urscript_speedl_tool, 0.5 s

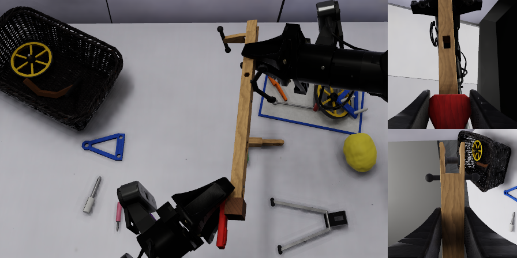R 90 620 398, -88 31 35, 29 95 -12, 18. L 40 607 173, 79 -16 60, -24 -97 6, 35. Camera 931, 0 92 40, 100 0 0

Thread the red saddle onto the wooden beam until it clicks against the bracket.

speedl(in_tool([0.002, 0.000, 0.000, 0.00, 0.00, 0.00]), a=5) # right
rq_move(255) # right
speedl(in_tool([0.008, -0.005, -0.008, -0.01, 0.02, 0.01]), a=5) # left
rq_move(255) # left
